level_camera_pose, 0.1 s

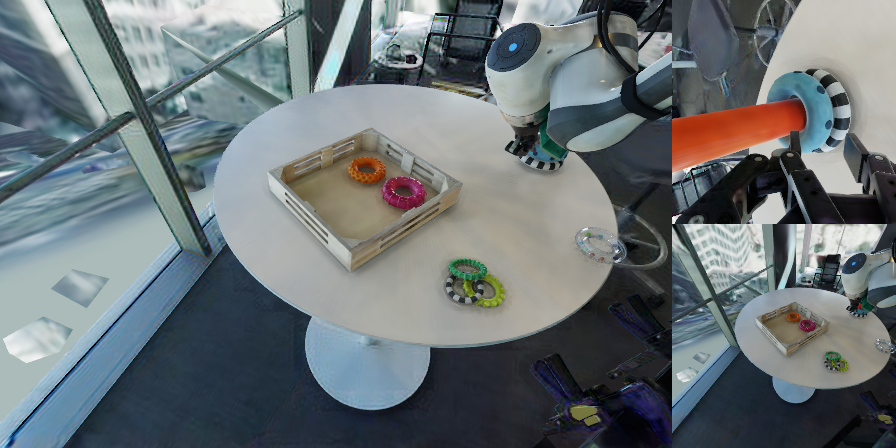R 455 390 631, 61 68 41, -55 73 -40, 40. Camera 479, 1 73 69, 100 -1 0
R614597408561568541445573460040

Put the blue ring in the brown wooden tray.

R615602409559569542444573461040
